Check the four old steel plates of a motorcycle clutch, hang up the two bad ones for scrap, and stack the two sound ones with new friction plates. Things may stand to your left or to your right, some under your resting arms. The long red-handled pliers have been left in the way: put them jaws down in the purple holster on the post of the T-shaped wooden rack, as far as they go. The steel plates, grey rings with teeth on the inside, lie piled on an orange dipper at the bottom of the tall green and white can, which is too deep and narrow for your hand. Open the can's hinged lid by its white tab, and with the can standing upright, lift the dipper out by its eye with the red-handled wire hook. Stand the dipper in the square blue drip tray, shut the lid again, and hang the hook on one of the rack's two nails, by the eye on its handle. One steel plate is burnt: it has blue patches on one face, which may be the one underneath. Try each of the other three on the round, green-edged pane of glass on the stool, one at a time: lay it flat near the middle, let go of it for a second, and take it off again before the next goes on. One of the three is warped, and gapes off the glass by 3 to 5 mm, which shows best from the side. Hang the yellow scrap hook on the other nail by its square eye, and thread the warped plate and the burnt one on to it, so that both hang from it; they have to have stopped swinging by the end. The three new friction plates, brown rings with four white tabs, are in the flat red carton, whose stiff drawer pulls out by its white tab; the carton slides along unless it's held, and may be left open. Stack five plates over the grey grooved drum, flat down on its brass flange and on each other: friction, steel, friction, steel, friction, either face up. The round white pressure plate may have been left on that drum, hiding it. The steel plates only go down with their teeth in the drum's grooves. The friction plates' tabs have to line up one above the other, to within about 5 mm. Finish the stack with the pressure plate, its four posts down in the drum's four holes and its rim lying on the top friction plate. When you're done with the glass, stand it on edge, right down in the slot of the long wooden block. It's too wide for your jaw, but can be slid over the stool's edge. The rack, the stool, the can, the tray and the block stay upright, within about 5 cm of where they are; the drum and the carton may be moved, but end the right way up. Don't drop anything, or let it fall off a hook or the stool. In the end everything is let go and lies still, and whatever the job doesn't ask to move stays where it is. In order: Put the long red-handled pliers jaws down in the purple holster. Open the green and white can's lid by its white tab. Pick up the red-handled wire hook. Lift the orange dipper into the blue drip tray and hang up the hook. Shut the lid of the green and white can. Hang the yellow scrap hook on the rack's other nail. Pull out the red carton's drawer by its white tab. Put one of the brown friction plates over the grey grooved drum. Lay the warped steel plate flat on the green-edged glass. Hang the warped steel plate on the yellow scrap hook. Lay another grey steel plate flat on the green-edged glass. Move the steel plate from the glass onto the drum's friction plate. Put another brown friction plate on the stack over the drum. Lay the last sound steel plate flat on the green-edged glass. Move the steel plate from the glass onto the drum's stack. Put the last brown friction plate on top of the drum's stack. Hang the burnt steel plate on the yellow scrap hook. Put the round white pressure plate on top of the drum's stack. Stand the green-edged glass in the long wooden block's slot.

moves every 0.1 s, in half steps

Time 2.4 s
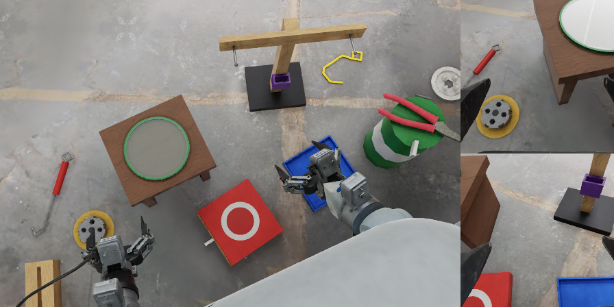C576 R532744312454560565584504554101e617664196 L437742273478559578597502525102e475665132

R510490508507488494479
R519478518511476489480
R529472526514472486484
R527470525514470486495
R531474520510470485500
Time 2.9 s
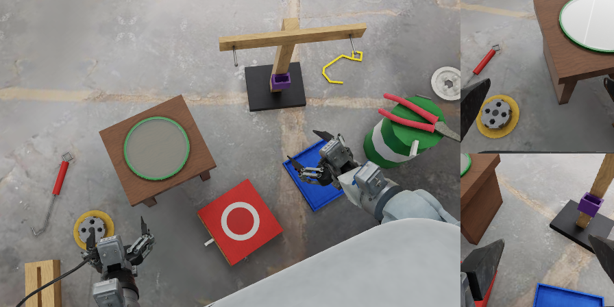C576 R537739316446560560570491571080e629658206 L437742273478559578597502525102e475665132

R535474520506470485500
R540474517499472485500
R547476518496472482500
R550476515492470482500
R553478512489470483500
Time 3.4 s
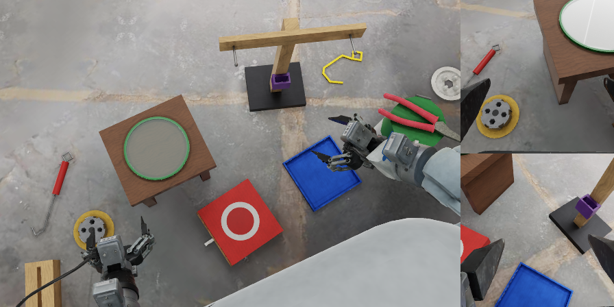C576 R547733319441569542546486588080e643646222 L437742273478559578597502525102e475665132

R559480514488472481500
R563484513486472480500
R566486518487474478500
R573494521488480476500
R574504524491488478500
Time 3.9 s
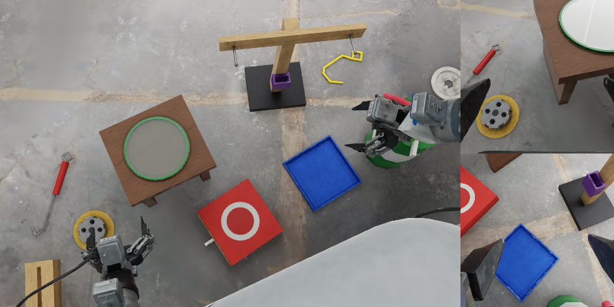C576 R562730322448583520523491597080e650634239 L437742273478559578597502525102e475665132

R576514526493494478500
R564516522494496481500
R564514522496500482500
R569514520495502479500
R573514521493502478500
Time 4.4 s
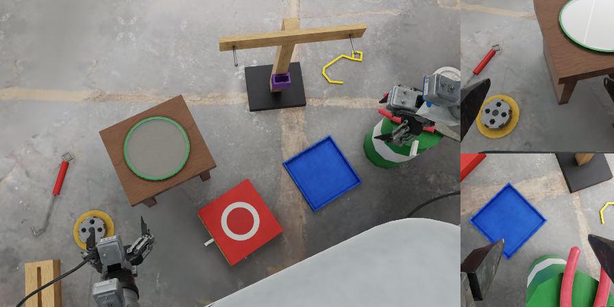C576 R579733327464592514519493598080e652629246 L437742273478559578597502525102e475665132

R573502521493504478500
R577494518491506479500
R569490515492506482500
R546494513496504488500
R536494507495504490500e502480518
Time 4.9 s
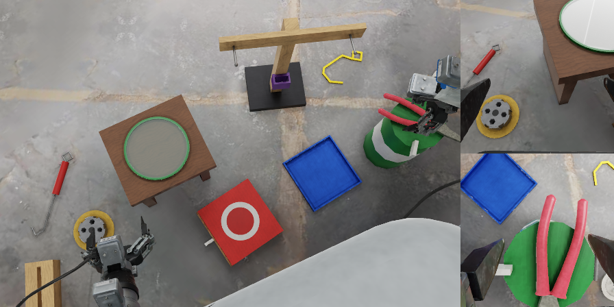C576 R594732330478597509522496597080e652625251 L437742273478559578597502525102e475665132

R537492505493504491500e501478520
R536492507493502491500
R532494506495502492500
R526494505496502492500
R520494503498504495500
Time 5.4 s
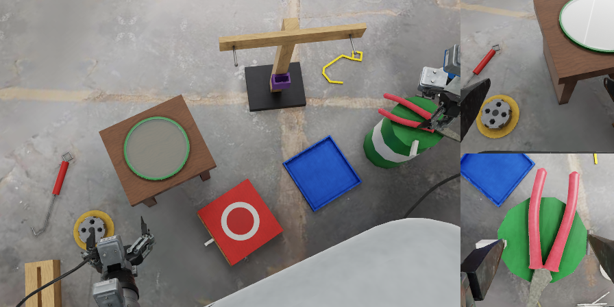C576 R601731331485599505523499597080e652622254 L437742273478559578597502525102e475665132

R516496504
R516496502497502497500
R519496501
R518496504498502495500
R512498502e500486511
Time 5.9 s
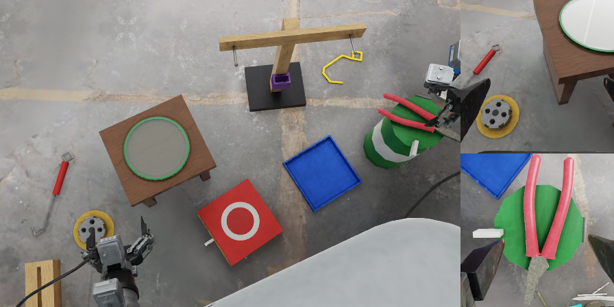C576 R605730332488599503525500597080e652621255 L437742273478559578597502525102e475665132

R504500501
hold
hold
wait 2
Re499526487
Re497554475
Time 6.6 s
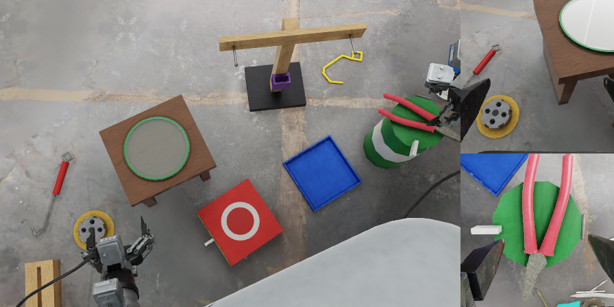C576 R606730332489599503525500597080e652621255 L437742273478559578597502525102e475665132

R496500500e494568470
R493498502e489570472
R493500502e486570475
R492500504e482570478
R492500504e479570481
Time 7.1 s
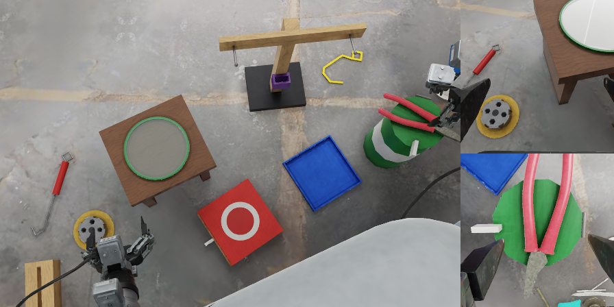C576 R606730332490599503525500597080e649639248 L437742273478559578597502525102e475665132

R492500504
R493500502
hold
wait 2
R499516497500500496500
R499532497497500490500
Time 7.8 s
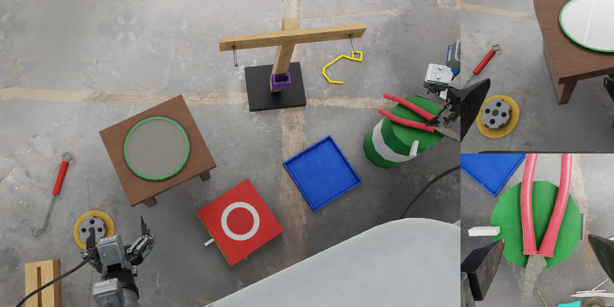C576 R606732332491600503526500597080e648643248 L437742273478559578597502525102e475665132

R496540494494498487494e508470541
R497538497497498486494e507468543
R502536494496498488500
R498530493496500494500
R500522500
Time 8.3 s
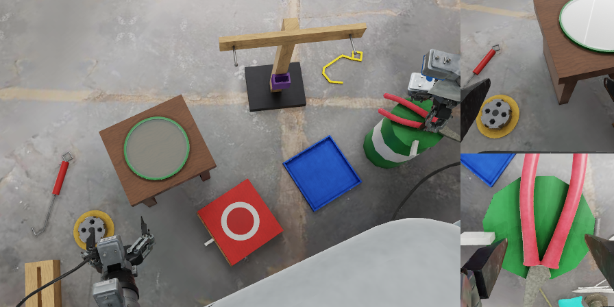C576 R605739331499600500525500597075e648639256 L437742273478559578597502525102e475665132

R501518498
R501516498
R498516499
R498516499
R500516500
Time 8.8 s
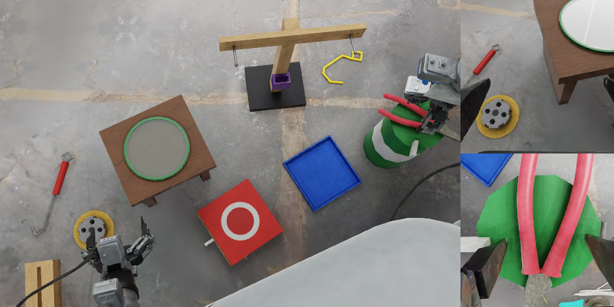C576 R605743331500600500525500597075e648640257 L437742273478559578597502525102e475665132

R500510500
R498504499
hold
hold
hold
R500500500501500498460
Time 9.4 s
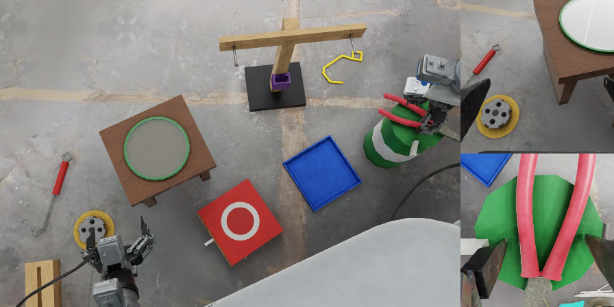C576 R605745331500600500525500597069e648641257 L437742273478559578597502525102e475665132

R500500500501500498460
R498500499500498500460
R499500497500498500460
R499500497500500500460
R499500497500500500460
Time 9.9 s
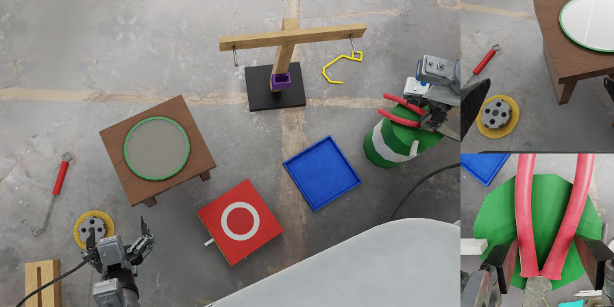C576 R606745332500600500525500597054e648640258 L437742273478559578597502525102e475665132

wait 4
Re505474515
Re510448530
Re509436538
R503500499e507436539
R503500499e502446535
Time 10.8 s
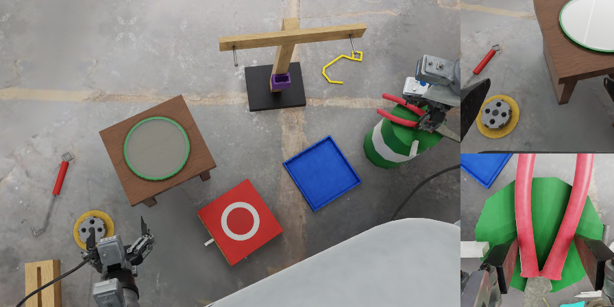C576 R605745332500600500526500597054e650629263 L437742273478559578597502525102e475665132

R504500500
R504500500
hold
hold
R502478501500500504490 L506500517503506499492
R500454500503500510490 L511500534504510500492
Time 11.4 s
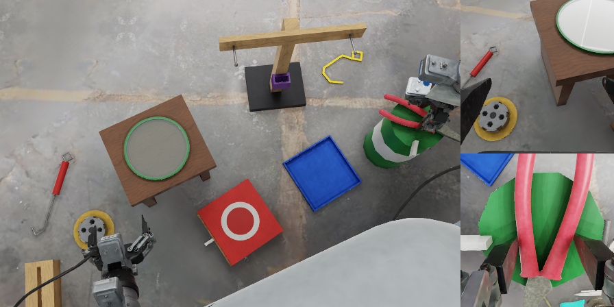C576 R606744331499600500525501597054e650626264 L438742274480559578597502524100e474666132

R492444505506502513490 L514500552509516499482
R486444508508506514490 L519500563511518498486e444534528
R479456509512510513490 L518502566511520500479e442538534
R475466510515512512490 L521502570511522500486
R472470507514512509490 L521502570511522498491
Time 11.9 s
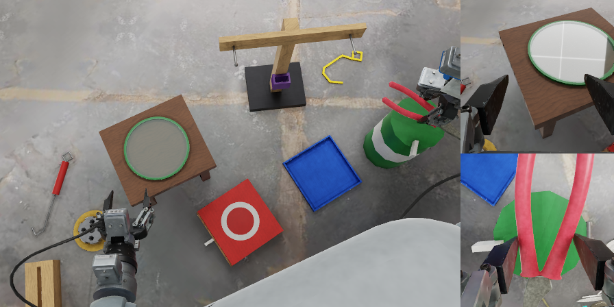C576 R602732332488599509533496594054e651631249 L443741291496550586600499505071e462675141

R470470510514514509490e496516460 L518504571511520498500
R465470513515516512490e508464479 L518504571509520499500
R467472509515516510490 L521504570509522499500
R473476505514514508490 L520500572511522498500
R471476504515514510490 L518504571511520498500
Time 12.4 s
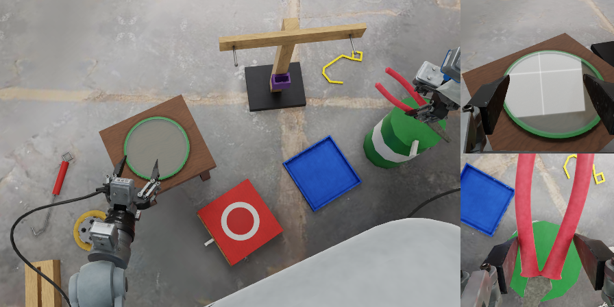C576 R595726334482596522546488588054e652624244 L449741308512543590599497488070e452684153

R469474508515516510490 L518504571511520498500
R466472506515518510490e501482475 L519504569511520500500
R466472506515516510490 L516504570511520500500
R466474504515516512490 L518506571510522497500
R463474507517516513490 L516506570510522497500
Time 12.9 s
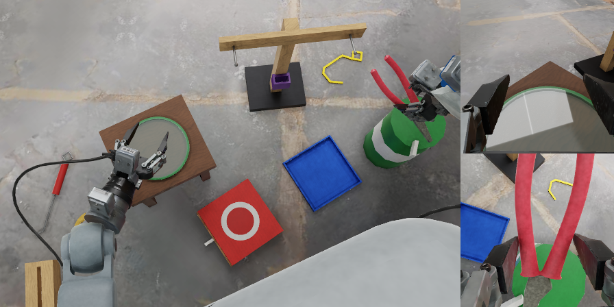C576 R587719336478589540562481576054e651624234 L455741327532532589594498467070e444692173

R460472509517516513490e496500477 L516504572511520500500
R460472509515516512490e499490487 L518506571511520500500
R459470506517518511490 L510506542504512500500
R452464508522522515490 L499508515
R441460508523524519490e493518478 L500506500
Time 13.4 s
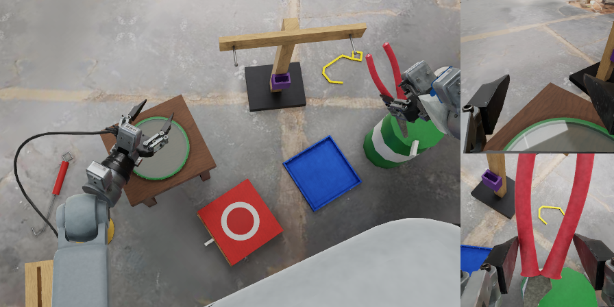C576 R578712339478578558578478559053e650628227 L458741338542527587590500457070e441695186

R441458510525524520490e497510497
R444462507523522517490
R443464504521524519490
R441458508523524519490e496538526
R440458507523524519490e498544540
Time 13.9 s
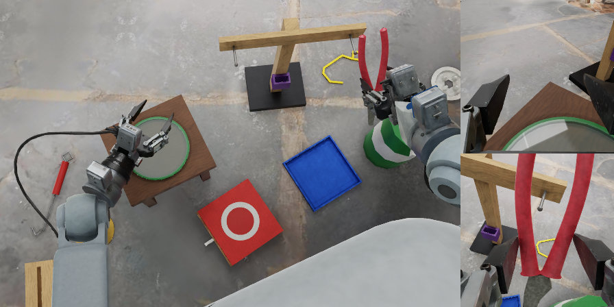C576 R568704342483563576591480536053e649634228 L458741338542527587590500457070e440695186

R441466508523522517490
R441470510523520517490
R441488510525516518490
R442502512528514517490
R448530513528510511490
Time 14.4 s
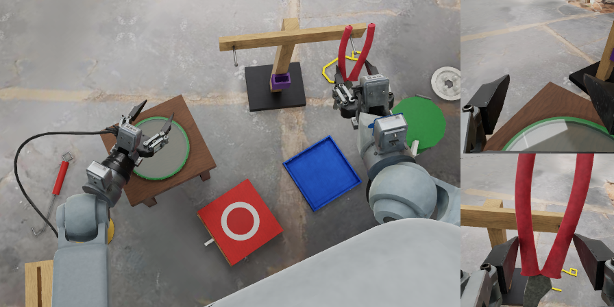C576 R554698345491538592598487514053e641656234 L458741338542527587590500457070e440695186

R449540517529506509490
R455558517528504506490
R459564519529502502490
R470558512520500499490
R472558513520498499490
